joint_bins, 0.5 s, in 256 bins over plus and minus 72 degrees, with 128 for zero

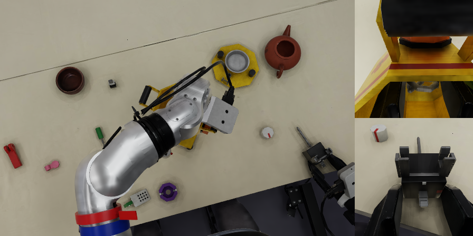R joints 16 -79 67 14 72 -69 9, 151 -289 11, 87 28 -40, 31 -95 0, 38. L joints -111 18 -97 21 -28 32 -72, 294 -23 100, 0 0 -100, -83 55 0, 33. Camera 139 34 833, 21 -5 -98, -22 -97 0

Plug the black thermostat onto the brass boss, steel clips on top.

129 128 127 128 128 128 129 0 128 128 128 128 128 128 128 0
